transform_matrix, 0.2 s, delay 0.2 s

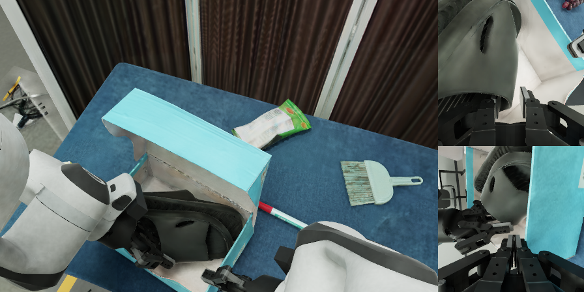R 269 81 117, 6 84 -53, -4 -53 -85, 2. L 277 192 70, 8 -65 -75, -60 -64 48, 24. Camera 109 -9 859, 48 23 -84, 43 -90 0
right matrix: 0.998 -0.036 0.061 0.269 -0.071 -0.532 0.844 0.081 0.002 -0.846 -0.534 0.117; gripper: 0.002
left matrix: 0.794 -0.602 0.085 0.277 -0.414 -0.637 -0.650 0.192 0.446 0.481 -0.755 0.070; gripper: 0.024

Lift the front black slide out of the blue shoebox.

right matrix: 0.998 -0.036 0.060 0.271 -0.070 -0.527 0.847 0.080 0.001 -0.849 -0.528 0.111; gripper: 0.000
left matrix: 0.784 -0.613 0.102 0.282 -0.414 -0.638 -0.650 0.191 0.463 0.467 -0.753 0.069; gripper: 0.000
